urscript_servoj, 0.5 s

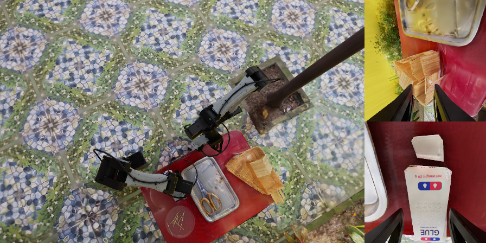R joints 46 95 52 -46 0 45, 184 -118 30, 0 1 -100, 2 -100 -1, 57. L joints -81 66 44 -62 -49 11, 155 151 157, 76 5 -65, -65 0 -76, 27. Camera 141 -37 1116, -19 10 -98, 47 88 0
servoj([0.8063, 1.6599, 0.9041, -0.8032, -0.0074, 0.7863]) # right
rq_move(107) # right
servoj([-1.4103, 1.1440, 0.7727, -1.0865, -0.8582, 0.1846]) # left
rq_move(184) # left

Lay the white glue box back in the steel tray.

servoj([0.8016, 1.6890, 0.9044, -0.7982, -0.0083, 0.7727]) # right
rq_move(143) # right
rq_move(181) # left
